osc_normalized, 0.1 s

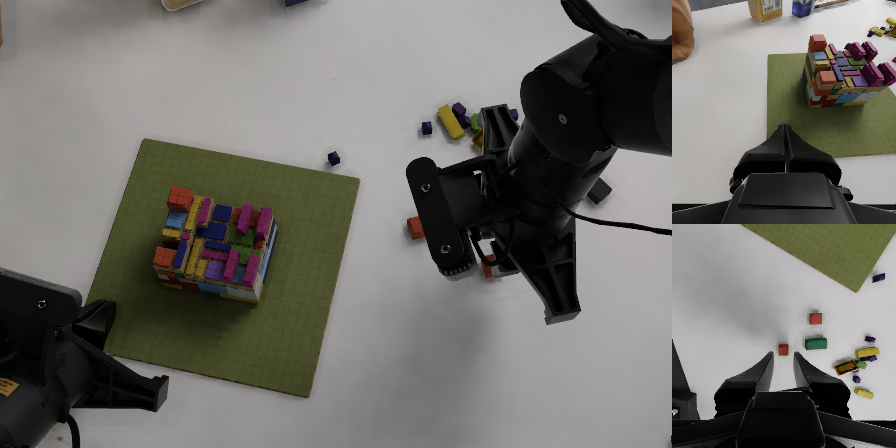R 229 -182 41, 1 7 -100, 100 -4 1, 26. L 271 132 13, 62 -40 -68, -54 -84 0, 0. Camera 8 -3 688, 39 -9 -92, -27 -96 -2

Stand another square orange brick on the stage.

[-0.004, -0.001, -0.011, 0.000, 0.000, 0.000, 0.46, -0.001, 0.000, -0.003, 0.000, 0.000, 0.000, 1.00]
